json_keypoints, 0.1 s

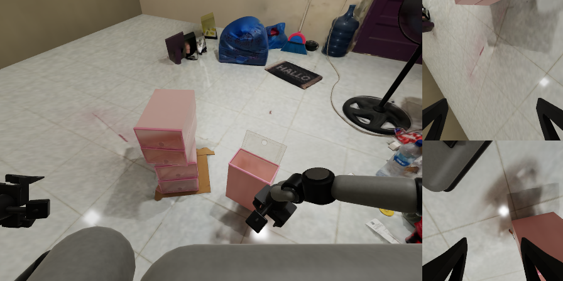R 342 -111 419, -6 7 -100, 73 68 0, 53. L 371 557 514, 74 -9 -67, -66 7 -75, 89. Base. Camera 65 60 1047, 69 0 -72, 0 -100 -1
{"right": {"points": [348.3, -119.0, 538.2, 315.0, -136.0, 418.5, 368.4, -86.2, 418.8]}, "left": {"points": [281.5, 567.9, 594.0, 334.4, 561.2, 473.3, 406.7, 553.5, 555.0]}, "base": [0.0, 0.0, 0.000]}

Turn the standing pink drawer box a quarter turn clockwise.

{"right": {"points": [348.3, -119.1, 538.1, 314.6, -136.4, 418.3, 368.6, -85.9, 418.7]}, "left": {"points": [281.7, 567.7, 594.0, 334.3, 561.0, 473.1, 407.0, 553.2, 555.3]}, "base": [9.5, -4.1, 0.000]}
